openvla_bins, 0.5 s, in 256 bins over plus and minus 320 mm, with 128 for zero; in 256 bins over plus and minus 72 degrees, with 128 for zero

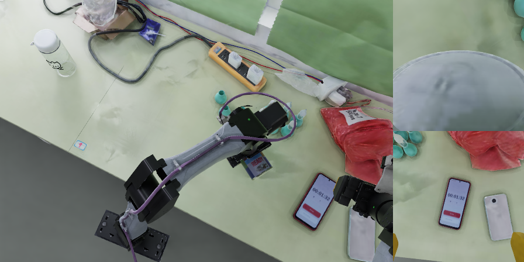R 378 139 753, 14 -11 98, 94 34 -9, 93. L 140 55 956, 12 26 96, 86 -52 3, 66. Camera 1049, 0 -33 -94

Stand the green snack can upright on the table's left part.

128 128 128 128 128 128 255 77 103 131 154 134 123 71
